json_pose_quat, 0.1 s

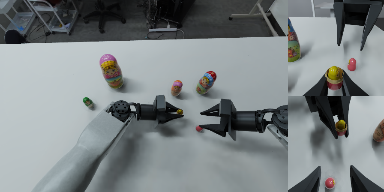R 393 -199 80, 22 75 -62, 96 -27 1, 42. L 423 -125 63, -1 -99 -14, -100 1 0, 18. Camera 254 -10 559, 44 3 -90, -1 -100 -3
{"right": {"position": [0.393, -0.199, 0.080], "rotation": [0.260, -0.716, -0.544, -0.352], "gripper": 0.042}, "left": {"position": [0.423, -0.125, 0.063], "rotation": [0.465, 0.531, -0.537, 0.462], "gripper": 0.018}}

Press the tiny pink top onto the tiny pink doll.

{"right": {"position": [0.379, -0.221, 0.061], "rotation": [0.260, -0.718, -0.543, -0.349], "gripper": 0.043}, "left": {"rotation": [0.464, 0.531, -0.537, 0.463], "gripper": 0.010}}
